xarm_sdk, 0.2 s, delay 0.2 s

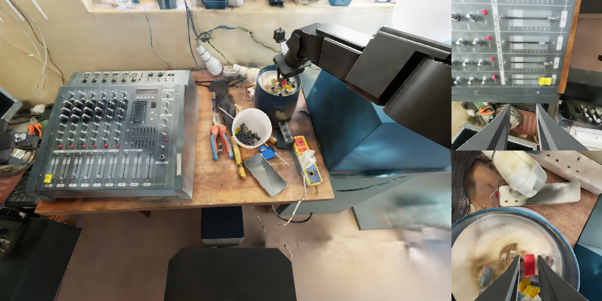R 770 -166 152, 30 9 -95, 43 -90 5, 20. L 447 502 189, 20 -1 -98, -98 -2 -20, 30. Base. Camera 220 24 611, 50 0 -87, 0 -100 0
right.set_servo_cartesian([770.4, -166.1, 151.8, 177.0, -18.0, 26.2])
right.set_gripper_position(171)
left.set_servo_cartesian([447.3, 502.3, 189.4, -168.5, -0.8, -89.1])
left.set_gripper_position(254)
base.move(0.0, 0.0, 0.0)

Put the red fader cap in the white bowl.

right.set_servo_cartesian([770.7, -166.8, 151.8, 176.9, -18.0, 26.1])
right.set_gripper_position(68)
left.set_servo_cartesian([447.4, 502.4, 189.4, -168.4, -0.8, -89.1])
left.set_gripper_position(265)
base.move(-0.1, 0.1, 0.0)
